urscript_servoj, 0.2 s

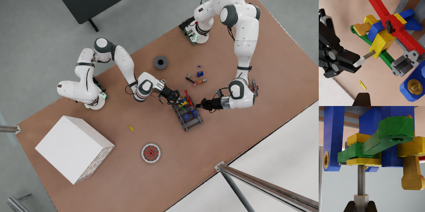R joints -43 -95 101 -136 -11 205 -71, 413 10 176, 89 39 -24, -40 92 0, 15. L joints -6 33 -25 -94 -42 110 -128, 500 81 236, -44 -65 -61, 66 22 -72, 0. Camera 547 -258 1466, -16 9 -98, 56 83 -1
servoj([-0.7529, -1.6663, 1.7605, -2.3699, -0.1880, 3.5793, -1.2474]) # right
rq_move(212) # right
servoj([-0.0968, 0.5692, -0.4283, -1.6396, -0.7306, 1.9129, -2.2295]) # left
rq_move(255) # left

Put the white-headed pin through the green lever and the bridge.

servoj([-0.7293, -1.6844, 1.7812, -2.3660, -0.1629, 3.5323, -1.2276]) # right
rq_move(255) # right
